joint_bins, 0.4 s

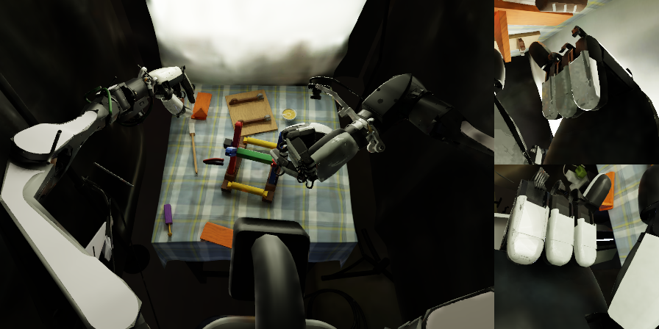R joints -5 -58 67 72 -91 116, 346 -36 223, 31 49 -82, 87 -49 4, 30, tips 45 100 68, 46 44 73, 24 75 6, 38 73 -9, 50 73 -26. L joints 39 -75 112 43 -25 -25, 588 202 49, -8 -86 -50, 100 -9 -1, 29, tips 38 -99 72, 39 -44 74, 23 -73 11, 38 -73 -4, 48 -73 -18. Camera -12 25 755, 50 1 -86, 3 -100 1

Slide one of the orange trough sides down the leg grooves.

128 128 128 128 128 128 92 128 128 128 128 128 128 128 128 128 128 128 128 128 128 128 129 124 124 109 131 145 70 128 128 128 128 128 128 128 128 128 128 128 128 128 128 128
